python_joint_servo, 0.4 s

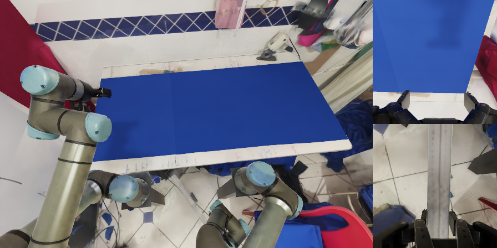R joints 217 -25 138 -204 -90 -84, -305 -135 -273, 0 0 -100, 53 -85 0, 38. L joints 73 -128 112 -104 -83 -14, 367 380 435, 50 -1 -87, 1 100 -1, 87. Camera -123 30 1021, 47 -3 -88, -10 -99 -2
right.servo_j([3.781, -0.428, 2.407, -3.562, -1.568, -1.475])
right.gripper.move(0.038)
left.servo_j([1.274, -2.229, 1.954, -1.812, -1.450, -0.250])
left.gripper.move(0.087)

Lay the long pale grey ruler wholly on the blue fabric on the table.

right.servo_j([3.787, -0.510, 2.410, -3.483, -1.568, -1.475])
right.gripper.move(0.000)
